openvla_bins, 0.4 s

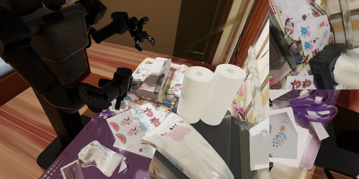R -99 93 1012, -17 74 65, 10 -64 76, 92. L 96 -262 1081, 54 84 -8, -75 44 -49, 107. Camera 754, -1 -76 -65

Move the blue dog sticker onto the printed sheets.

127 128 129 128 128 128 219 128 128 128 128 128 128 255
